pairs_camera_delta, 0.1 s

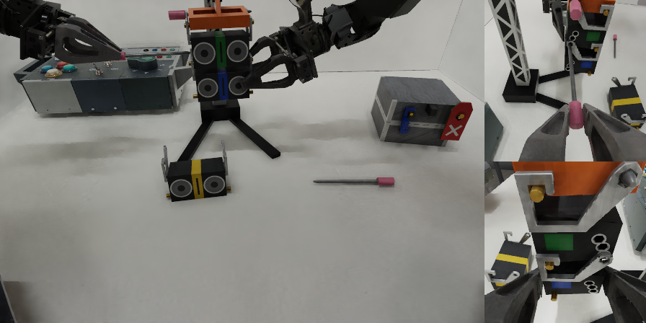R 5 -142 485, -91 40 9, -19 -60 78, 54. L -200 -167 450, 91 21 37, 17 62 -77, 11. Camera 315, -2 -79 -61

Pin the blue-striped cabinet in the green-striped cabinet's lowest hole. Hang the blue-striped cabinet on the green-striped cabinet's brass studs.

R: position x=+0 y=+0 z=+0 rotation rx=+0.0 ry=-0.1 rz=+0.1 grip=-41 | L: position x=+9 y=-2 z=-1 rotation rx=+0.1 ry=+0.4 rz=+0.3 grip=-11
